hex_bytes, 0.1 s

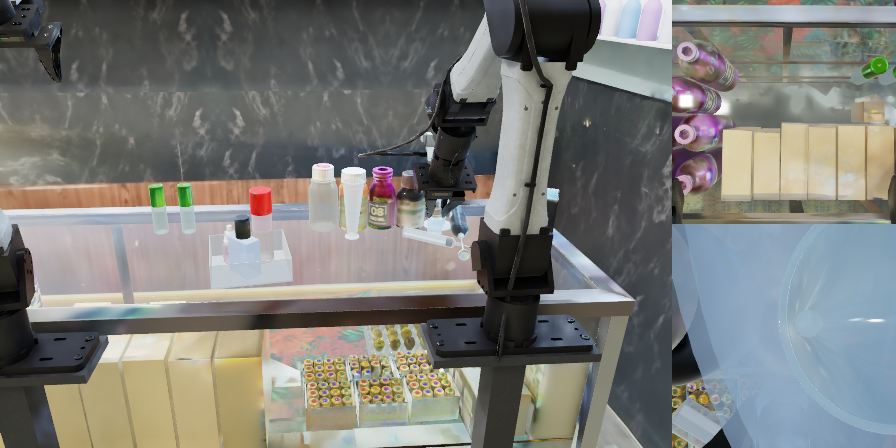R 186 359 923, -4 91 42, 100 2 6, 23. L -461 100 804, -4 89 46, 100 -1 9, 98. Camera 409, 0 39 92, 100 0 0

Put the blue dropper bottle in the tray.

7F28088087F47FB7FFE16800800800800800800000
